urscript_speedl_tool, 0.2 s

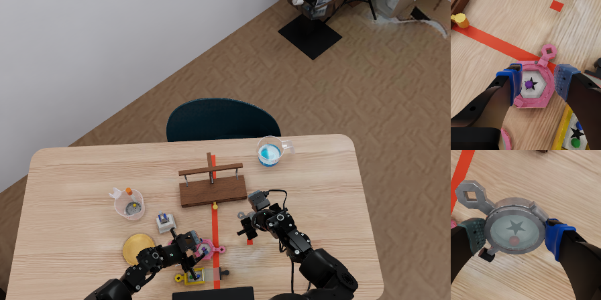R 78 1204 347, -27 91 31, 88 10 47, 58. L -85 1225 269, 69 62 37, 47 0 -88, 33. Camera 1299, -1 90 44, 100 1 0

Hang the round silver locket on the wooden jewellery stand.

speedl(in_tool([0.062, -0.017, -0.008, -0.01, 0.40, 0.58]), a=5) # right
rq_move(210) # right
speedl(in_tool([0.000, 0.000, 0.000, 0.00, 0.00, 0.00]), a=5) # left
rq_move(164) # left
